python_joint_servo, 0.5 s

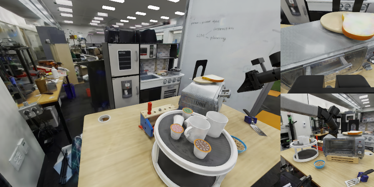R joints -28 114 101 -27 -24 -18, 495 -201 275, 81 3 -58, 2 -100 -2, 0. Camera 331 575 519, 76 -47 -44, -52 -85 1
arm.servo_j([-0.492, 1.986, 1.758, -0.469, -0.418, -0.306])
arm.gripper.move(0.000)

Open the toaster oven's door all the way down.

arm.servo_j([-0.413, 2.303, 2.220, -0.649, -0.308, -0.257])
